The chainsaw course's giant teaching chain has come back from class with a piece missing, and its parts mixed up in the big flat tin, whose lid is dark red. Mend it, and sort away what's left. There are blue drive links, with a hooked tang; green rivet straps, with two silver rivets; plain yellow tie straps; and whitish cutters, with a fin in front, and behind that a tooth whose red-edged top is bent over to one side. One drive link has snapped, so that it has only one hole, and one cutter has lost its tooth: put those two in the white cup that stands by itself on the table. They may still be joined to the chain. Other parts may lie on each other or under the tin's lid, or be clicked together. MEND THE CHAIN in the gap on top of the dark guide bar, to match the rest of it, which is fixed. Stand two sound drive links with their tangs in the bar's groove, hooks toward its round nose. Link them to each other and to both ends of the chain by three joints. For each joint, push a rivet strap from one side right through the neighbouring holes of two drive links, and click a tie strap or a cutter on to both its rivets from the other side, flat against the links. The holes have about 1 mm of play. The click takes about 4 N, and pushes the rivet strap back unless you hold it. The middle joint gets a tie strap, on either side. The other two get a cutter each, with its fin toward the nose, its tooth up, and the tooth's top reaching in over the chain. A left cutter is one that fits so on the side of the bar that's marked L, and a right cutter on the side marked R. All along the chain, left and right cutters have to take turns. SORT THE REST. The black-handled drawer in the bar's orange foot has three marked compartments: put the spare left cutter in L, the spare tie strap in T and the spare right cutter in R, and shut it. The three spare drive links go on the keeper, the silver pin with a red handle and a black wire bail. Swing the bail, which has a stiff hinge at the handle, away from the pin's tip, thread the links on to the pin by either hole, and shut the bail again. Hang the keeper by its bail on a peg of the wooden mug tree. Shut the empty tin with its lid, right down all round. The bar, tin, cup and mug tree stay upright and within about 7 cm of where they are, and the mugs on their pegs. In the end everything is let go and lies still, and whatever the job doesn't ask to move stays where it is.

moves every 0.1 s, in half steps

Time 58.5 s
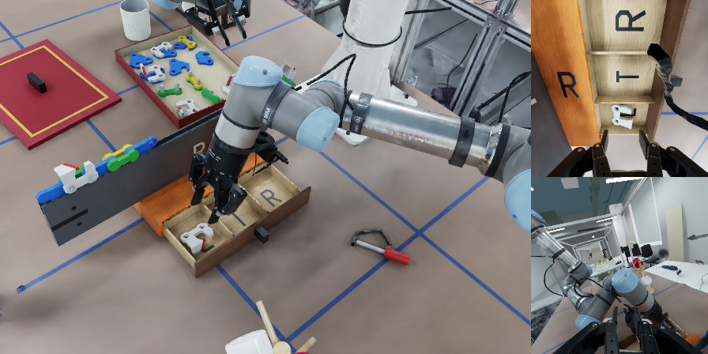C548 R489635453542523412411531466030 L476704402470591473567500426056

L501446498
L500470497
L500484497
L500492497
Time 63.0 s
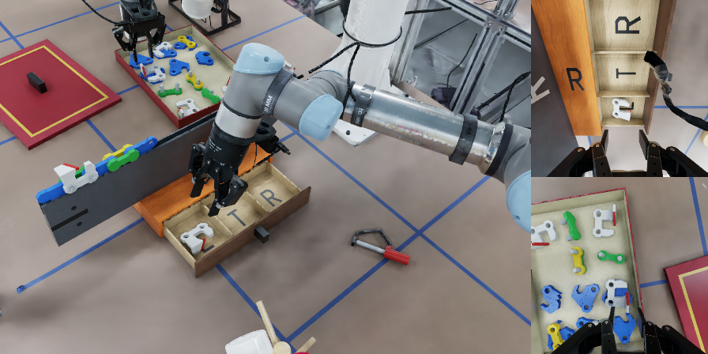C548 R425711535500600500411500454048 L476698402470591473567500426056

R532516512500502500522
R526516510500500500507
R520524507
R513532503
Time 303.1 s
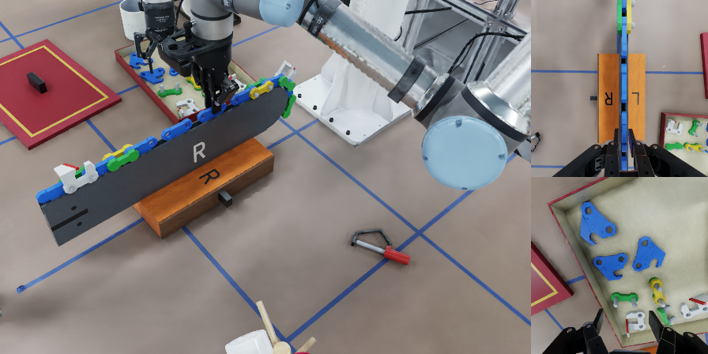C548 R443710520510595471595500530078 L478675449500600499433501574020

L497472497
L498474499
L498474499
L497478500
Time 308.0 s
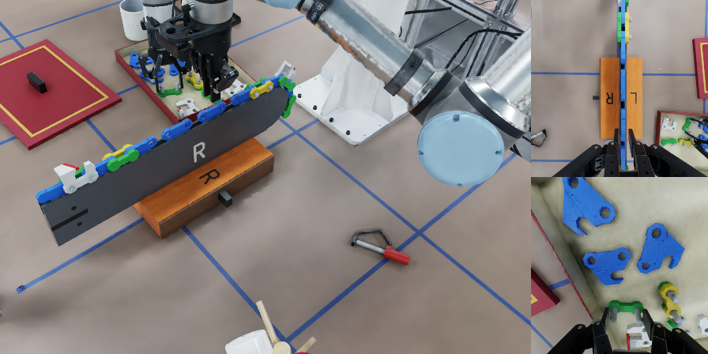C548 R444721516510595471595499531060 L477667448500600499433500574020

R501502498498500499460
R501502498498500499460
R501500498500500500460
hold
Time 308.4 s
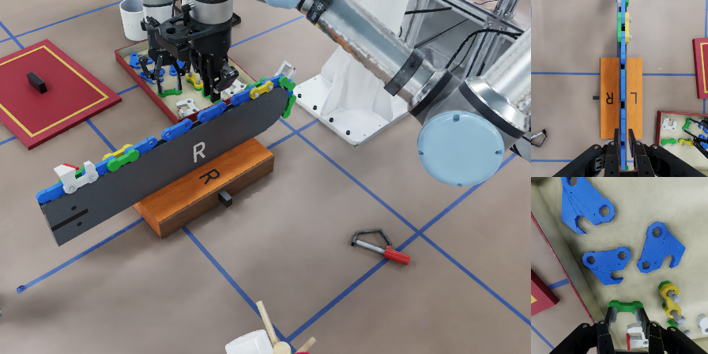C548 R444721516510595471595499531050 L477667448500600499433500574020

R500500500500500500460
R500500500500500500460
R499500502500500500460
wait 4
R498484506
R496470510
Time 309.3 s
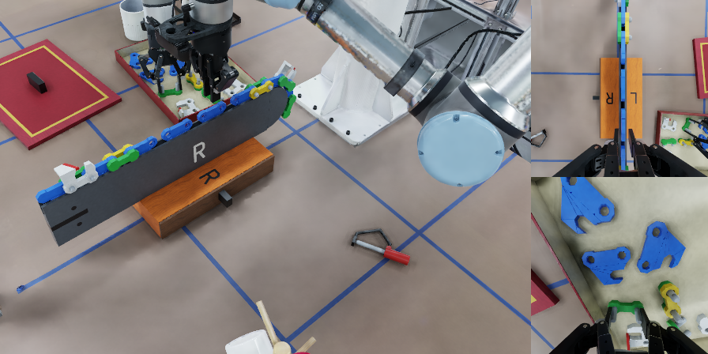C548 R444721516510595471595499531050 L477667448500600499433500574020

R495454514
R494444516
R493438518
R493436518
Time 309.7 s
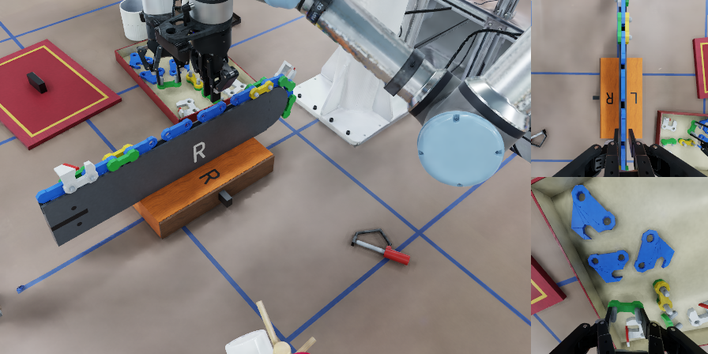C548 R444715518510595471595499531050 L477667448500600499433500574020

R494450513
R498464509
R499478504
R499488502
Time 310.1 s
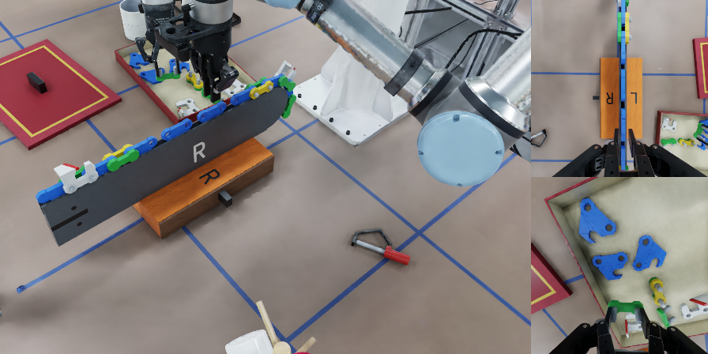C548 R443711519510595471595499531050 L477667448500600499433500574020

R499494502
R500496500
hold
hold
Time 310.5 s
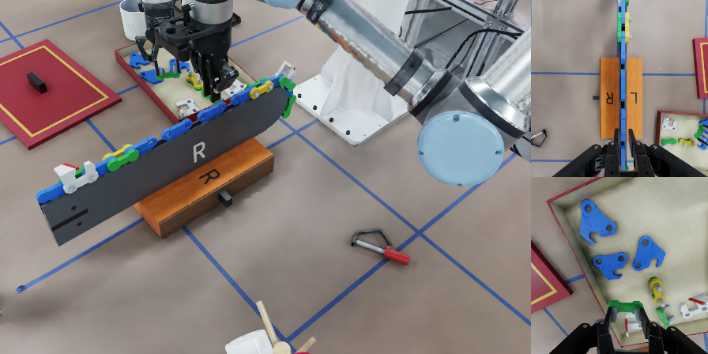C548 R443710520510595471595499531050 L477667448500600499433500574020

hold
L497498503504502501500
L489492506512510505500
L477482512524520513500
L465464512537534522500
L461444514547548531500
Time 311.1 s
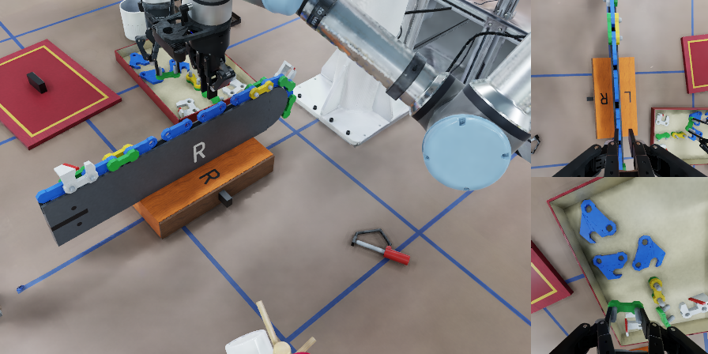C548 R443710520510595471595499531050 L475666450496600508439491579020

L466420515555562540500
L478396513559574548500
L499378507559584554500
L523366498555590559500
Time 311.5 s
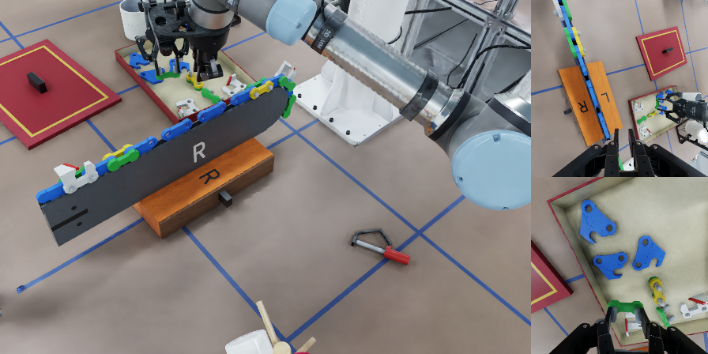C548 R443710519510595471595499531050 L471655452484592535467462586020

L546364493549590559500
L563372486541584557500
L568392483532572549500
L560418483522554538500
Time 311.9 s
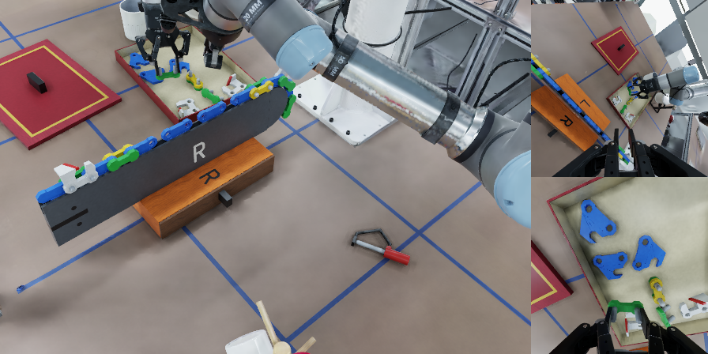C548 R443710519510595471595499531050 L476641451480581556505444583020

L543448487513536525500
L526470491507522514500
L515484495503512508500
L507492495502506504500
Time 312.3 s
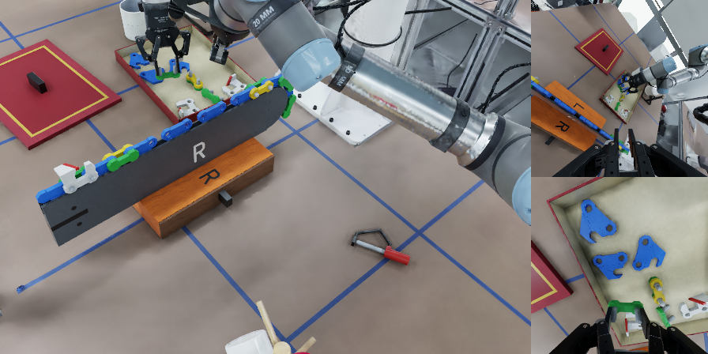C548 R443710519510595471595499531050 L481635450481575563523441577020

L504496495
L503498497
hold
hold
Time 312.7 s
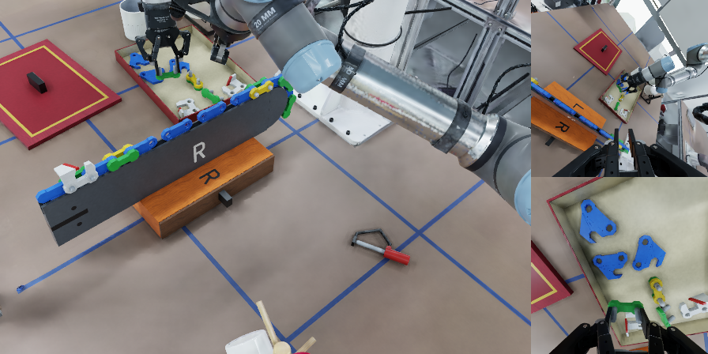C548 R443710519510595471595499531050 L482634450481575564524441577020

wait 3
R502496491497500503490
R512486462490498505490
R527468420478498510490
R549442370464496517490
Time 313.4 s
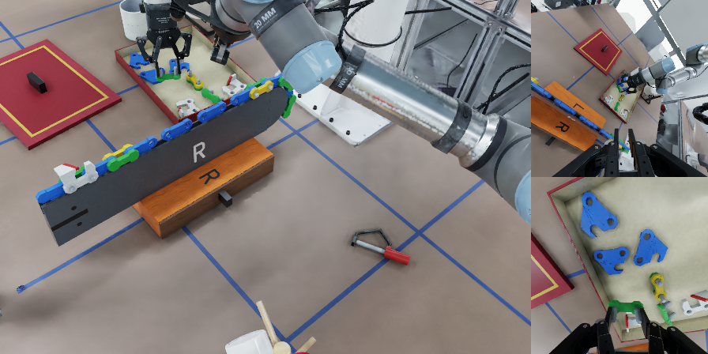C548 R444709515508594467595502532050 L482634450481575564524441577020

R572410326450496520490
R593376292436498521490
R579392333447498518490
R593364324440502517490
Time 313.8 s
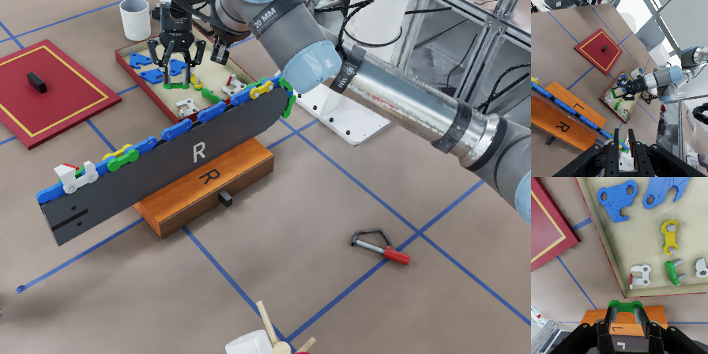C548 R454697494501585448593518531050 L482634449481575563524441577020

R603334321433508513490
R584360358445508511490
R594330356438512507490
R597306364434516503490
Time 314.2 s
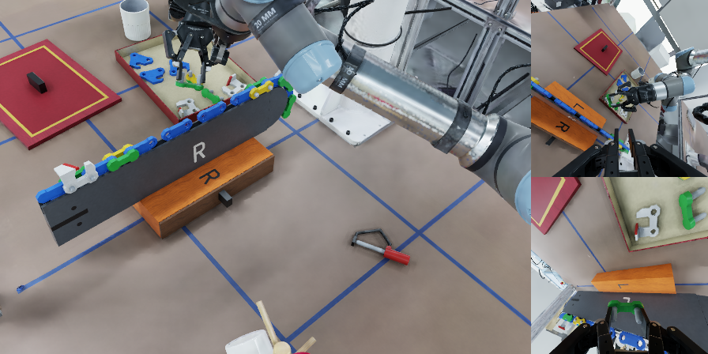C548 R465679475495569428593529522050 L482634449481575563524441577020

R577340397448514502490
R576322404443518498490
R571318419444520497490
R565316432444522494490
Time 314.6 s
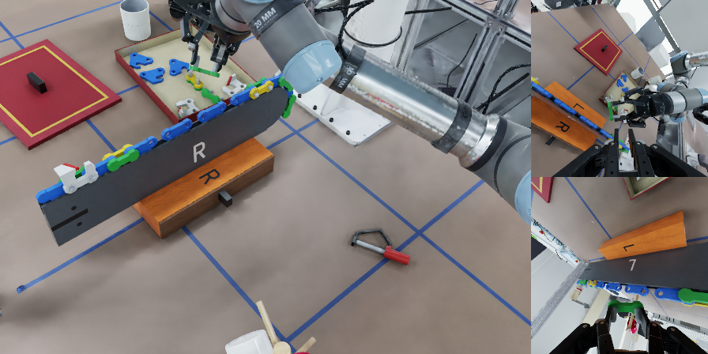C548 R474658462490550414594533508050 L482634449481575563524441577020

R554332447451520492490
R539368465461518493490
R524412479476512495490
R512448489486508495490
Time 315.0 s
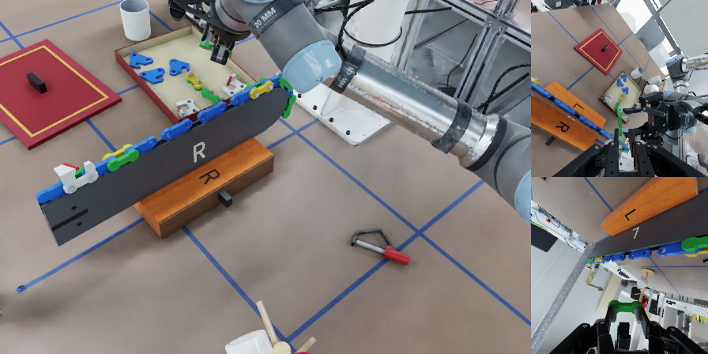C548 R480642457484536408595531496050 L482634450481575563524441577020

R507472495491504498490
R503484497
R501490498
R501494498
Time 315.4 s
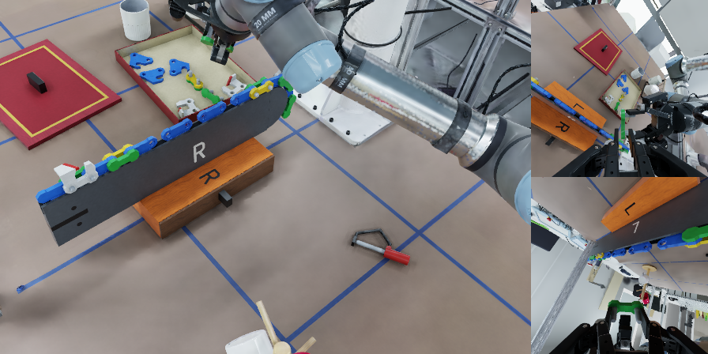C548 R480639457483533407595530494050 L482634450481575563524441577020

hold
hold
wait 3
L498504506
L494508510
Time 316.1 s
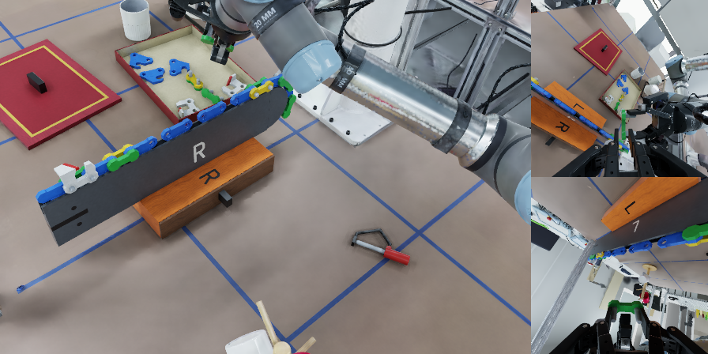C548 R480639456483533407595530493050 L482634450481575564524441577020

L493512515
L491516516
L491516516
L493516515
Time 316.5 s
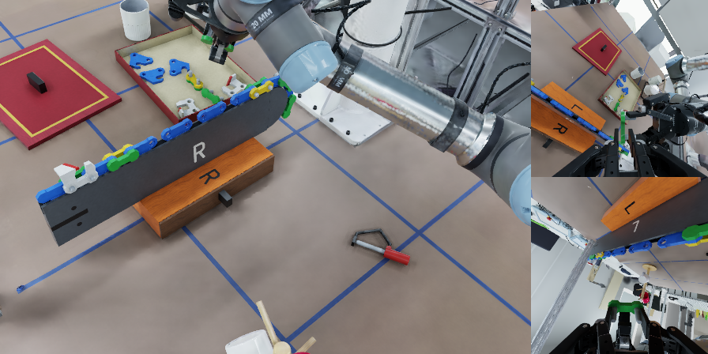C548 R480639456483533407595530493050 L481635451481575564524441577020

L494516513
L495516512
L496514510
L496514510
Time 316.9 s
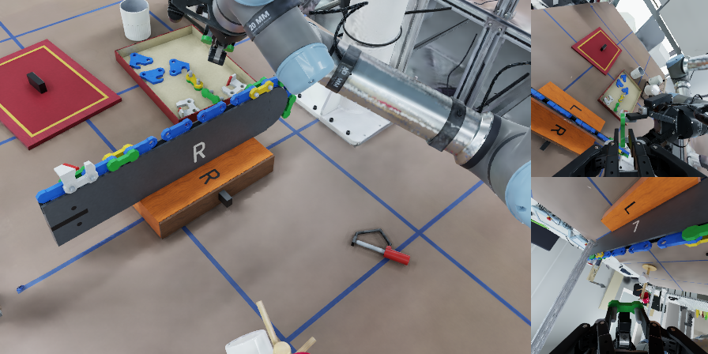C548 R481639456483533407595530493050 L480637453481575564524441577020

L496512507
L496510507
L498510506
L498508506
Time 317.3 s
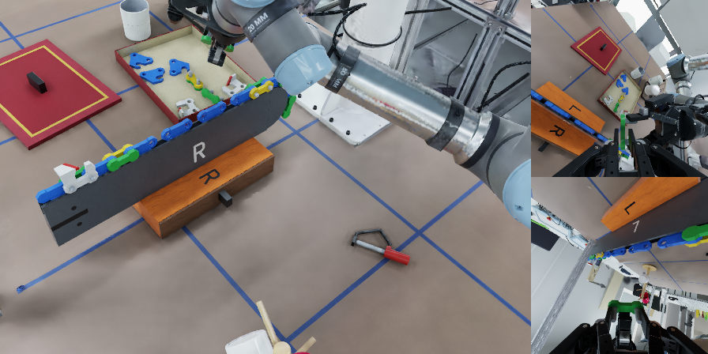C548 R480639456483533407595530493050 L480638454481575564524441577020

L498508506
L498508506
L496508505
L496508505
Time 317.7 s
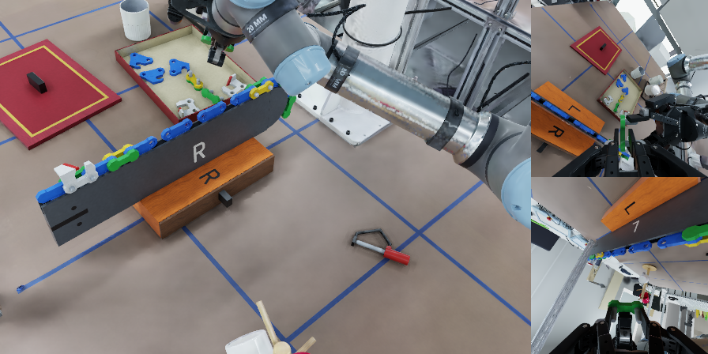C548 R480639456483533407595530493050 L480639455481575564524441577020

L496508505
L496508505
L498508506
L498508506
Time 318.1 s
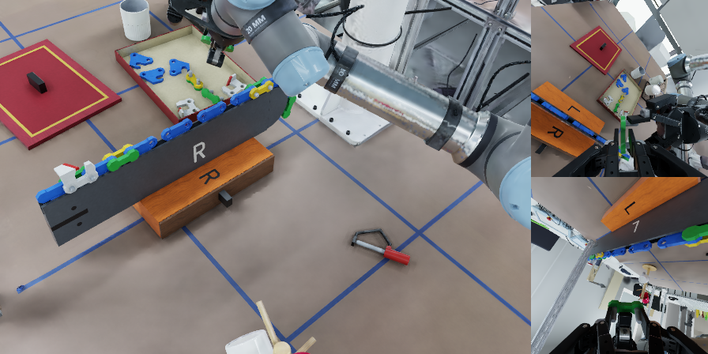C548 R480639456483533407595530493050 L480640456481575564524441577020

L499508504
L499508504
L497506503
L499504502
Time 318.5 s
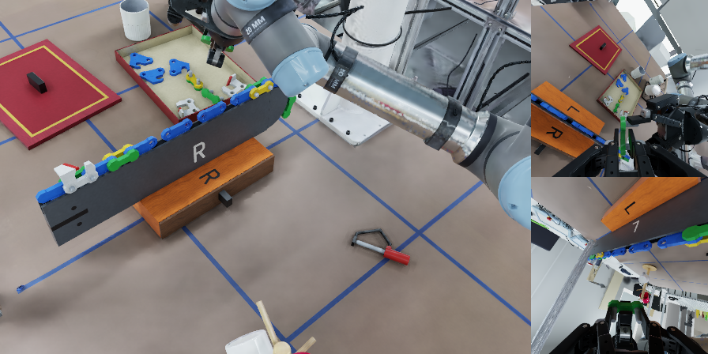C548 R480639456483533407595530493050 L480641456481575564524441577020

L497504500500500500480
L498502499500500500480
L498502499500500500480
hold
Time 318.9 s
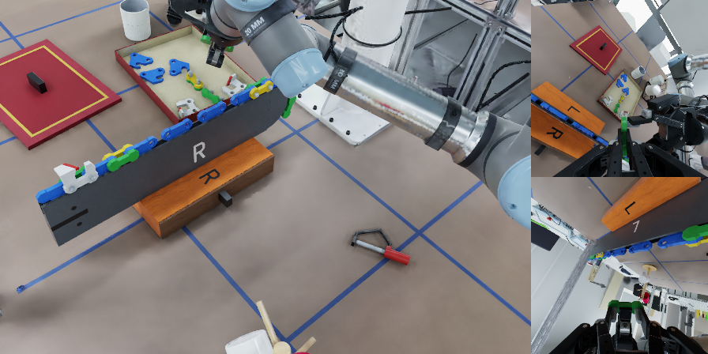C548 R480639456483533407595530493050 L479641456481575564524441577009

L500500500500500500491
L500500500500500500492
L500500500500500500492
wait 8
R500500500500500500514
R500500500500500500511
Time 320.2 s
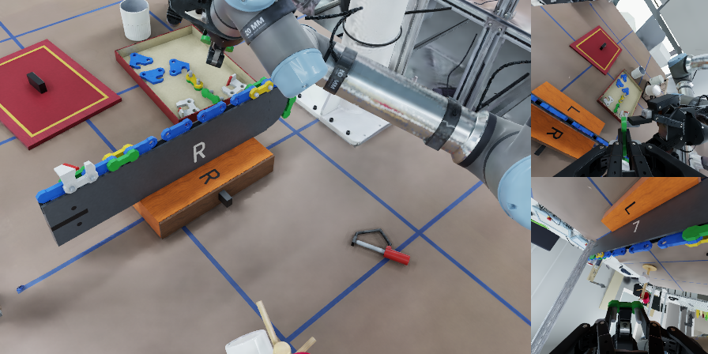C548 R480639456483533407595530493050 L479641456481575564524441577008

R500500500500500500511
R500500500500500500511
R500500500500500500511
hold
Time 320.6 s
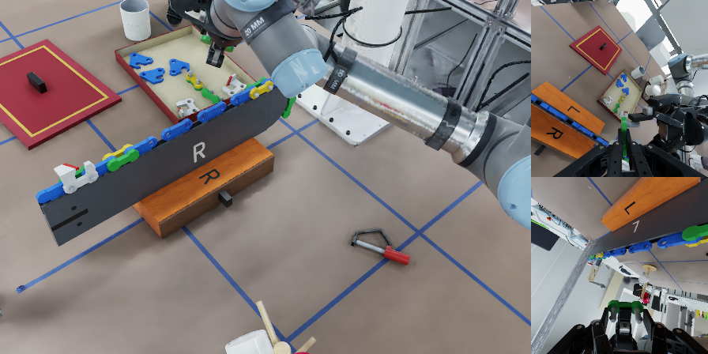C548 R480639456483533407595530493061 L479641456481575564524441577008

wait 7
R502496510
R503494518
R506490527
R506490532
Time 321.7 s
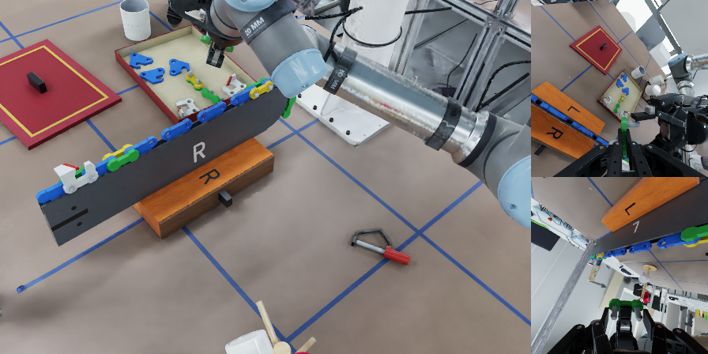C548 R480638458483533407595530493061 L479641456481575564524441577008

R506492527
R506492527
R506492524
R506492524
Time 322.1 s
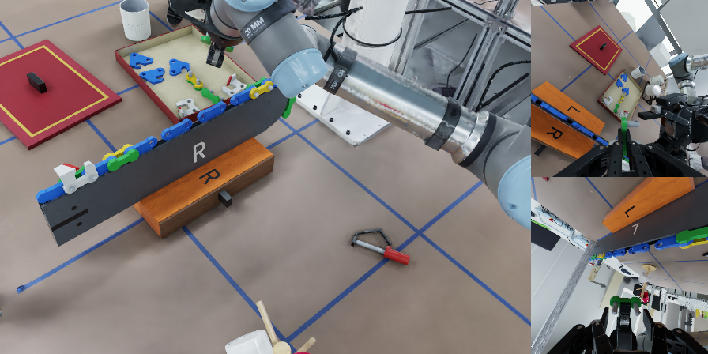C548 R481637461483533407595530493061 L479641456481575564524441577008

R500492518505488491500 L502500501498512511492
R495494514509476484500 L502500501497522521492
R495494509509476484500 L502500501497522521492
R492494506509470481500 L502502501498526527492
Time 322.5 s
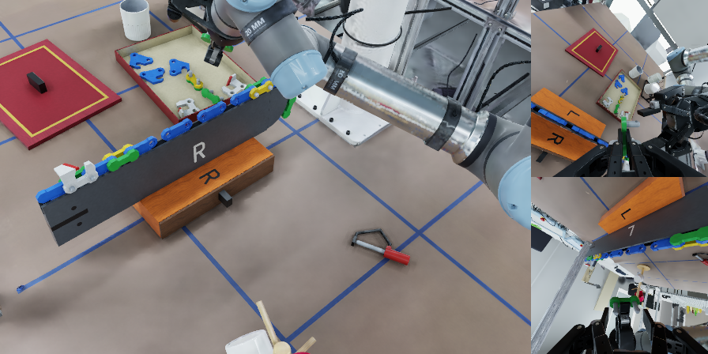C548 R481637463489535407596526499061 L479641456480574564531443576008

R490492505508470478500 L500504500496528529492
R490494505507470480500 L500502500496528529492
R490494505508470478525 L500502500498528530492
R490498505509470481525 L502502501498526527492
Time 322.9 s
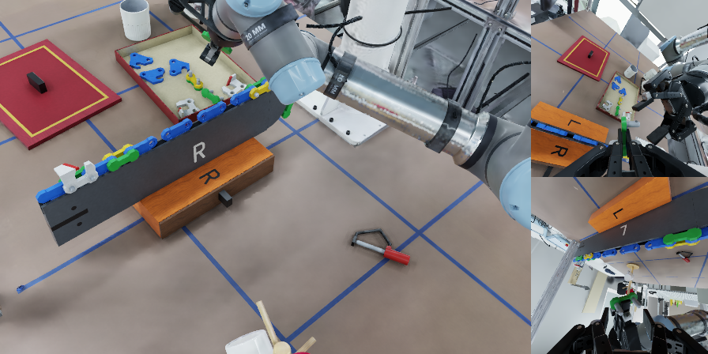C548 R480636463506539408598517513061 L479641457479572566548449572008

R490498505509472481525 L503502500498526527492
R490498505507476482525 L503504500499522523492
R492498503506478484515 L503504500497522521492
R492498503507480485500 L501504498499520520492
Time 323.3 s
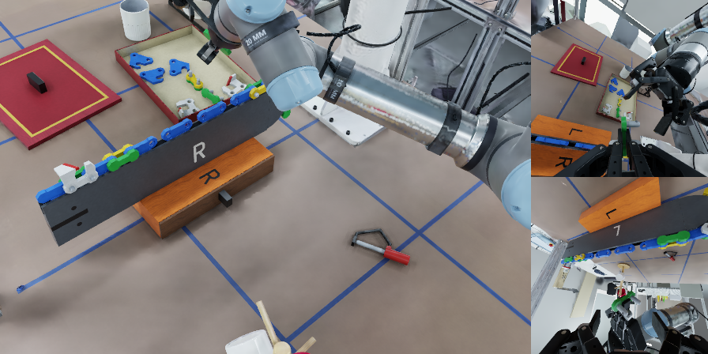C548 R479636464519541411597509524086 L479641457478571567560455567008

R495496503506480487500 L501502498499518520492
R495498503506480487500 L501502498498518517492
R495498503506480487500 L501502498498516517492
R495498503504484490500 L501502498498514514492
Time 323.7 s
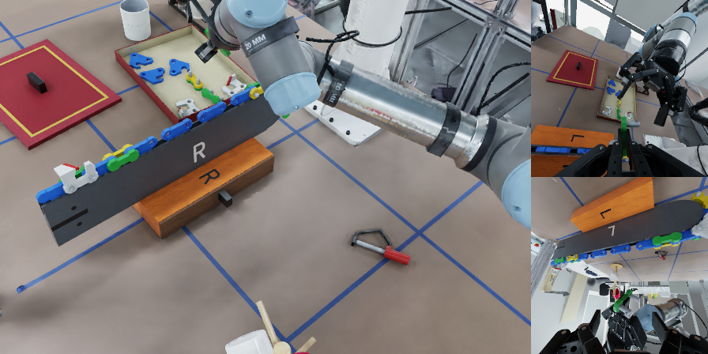C548 R478635464528542414595503532086 L479641457478569568568461562008

R496498502504490493500 L501502498497520521492
R497498500501494496500 L501502498496526531492
L501502498496534539492
L501502498495538546492
